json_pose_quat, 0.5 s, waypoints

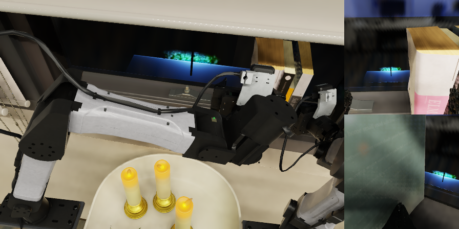R 334 -335 143, 88 44 -18, 43 -90 -9, 0. L 232 -170 286, 99 -10 -9, -10 -100 -2, 93. Camera -217 -57 683, 66 8 -75, 12 -99 0
{"right": {"position": [0.334, -0.335, 0.143], "rotation": [0.177, -0.757, -0.142, -0.613], "gripper": 0.000}, "left": {"position": [0.232, -0.170, 0.286], "rotation": [0.026, 0.737, -0.042, 0.674], "gripper": 0.093}}

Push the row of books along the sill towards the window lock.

{"right": {"position": [0.339, -0.308, 0.151], "rotation": [0.202, -0.739, -0.184, -0.615]}, "left": {"rotation": [0.027, 0.737, -0.042, 0.674], "gripper": 0.094}}
